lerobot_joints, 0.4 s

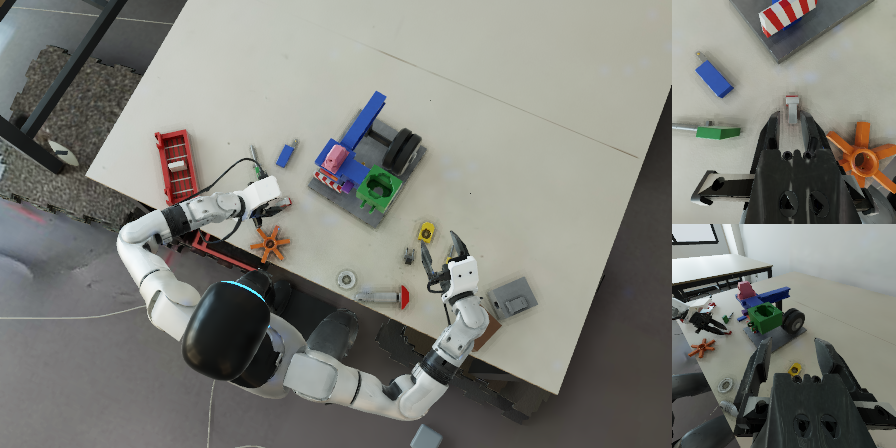R joints -13 -68 -13 11 54 22 57, 333 -253 222, 74 65 -20, 66 -75 0, 57. L joints -40 61 -55 -5 -63 30 -6, 316 108 16, 50 -49 -71, -68 -73 2, 26. Camera 27 -169 1398, 21 9 -97, 41 -91 0
{"right_j1.pos": -12.9, "right_j2.pos": -67.8, "right_j3.pos": -13.3, "right_j4.pos": 11.2, "right_j5.pos": 54.4, "right_j6.pos": 21.9, "right_j7.pos": 56.6, "right_grip.pos": 67, "left_j1.pos": -39.6, "left_j2.pos": 61.4, "left_j3.pos": -54.8, "left_j4.pos": -4.6, "left_j5.pos": -62.8, "left_j6.pos": 30.3, "left_j7.pos": -5.8, "left_grip.pos": 31}

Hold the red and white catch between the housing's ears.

{"right_j1.pos": -12.9, "right_j2.pos": -67.8, "right_j3.pos": -13.3, "right_j4.pos": 11.2, "right_j5.pos": 54.4, "right_j6.pos": 21.9, "right_j7.pos": 56.6, "right_grip.pos": 68, "left_j1.pos": -40.1, "left_j2.pos": 61.0, "left_j3.pos": -55.4, "left_j4.pos": -4.7, "left_j5.pos": -62.0, "left_j6.pos": 29.9, "left_j7.pos": -6.0, "left_grip.pos": 30}
